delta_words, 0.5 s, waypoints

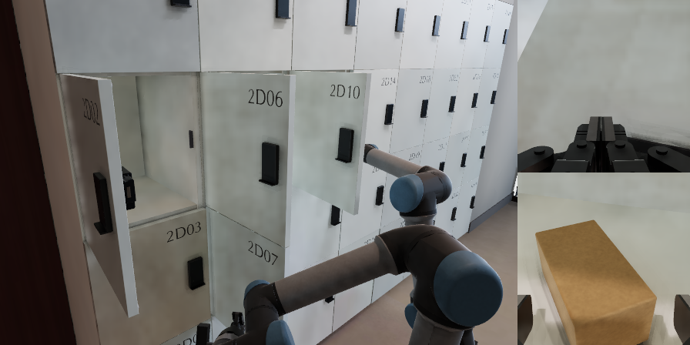R 154 392 1619, -73 42 53, 59 -1 81, 85. L -47 685 772, 12 43 90, 6 -90 42, 1. Camera 888, 0 30 95, 100 0 0

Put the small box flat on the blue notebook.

R left 24 down 24 away 12 tipaway 0 open 1 L right 1 away 1 tipaway 0 close 1
